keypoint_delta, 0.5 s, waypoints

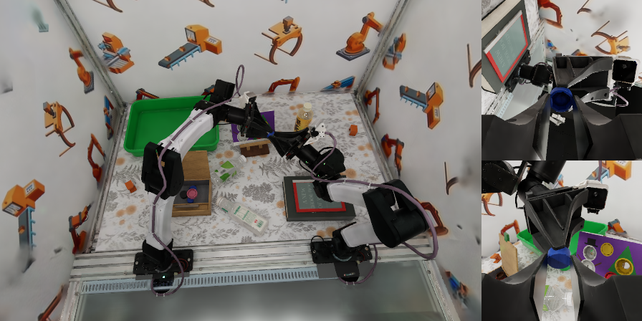R 97 697 524, -72 -31 63, 58 23 78, 25. L 73 701 544, 95 28 -10, 29 -96 8, 25. Camera 950, -2 85 52, 100 2 0

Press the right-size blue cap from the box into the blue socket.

R500500500503501504497499496 L500500500505481502494519498
